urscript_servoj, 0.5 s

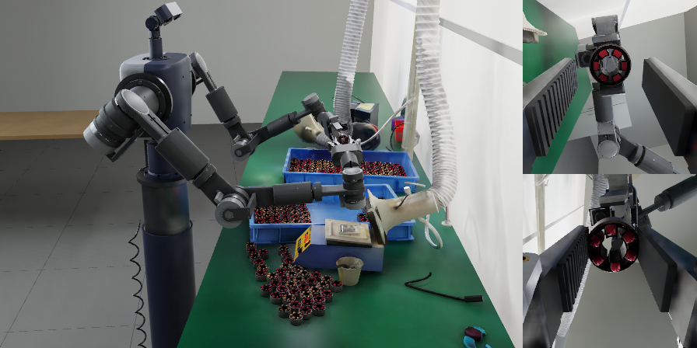R joints -45 87 87 -53 94 93 90, 602 -17 348, -5 100 -2, -99 -5 -13, 33. L joints -119 -92 104 -92 -84 66 -19, 596 31 348, 19 -98 5, -24 0 97, 45. Camera 522 -1776 869, -10 93 -34, 99 10 0
servoj([-0.7866, 1.5105, 1.5215, -0.9184, 1.6392, 1.6168, 1.5760]) # right
rq_move(142) # right
servoj([-2.0771, -1.5988, 1.8111, -1.6071, -1.4657, 1.1472, -0.3346]) # left
rq_move(101) # left

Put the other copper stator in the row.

rq_move(167) # right
servoj([-2.0931, -1.6201, 1.8571, -1.5808, -1.4531, 1.1085, -0.3283]) # left
rq_move(96) # left
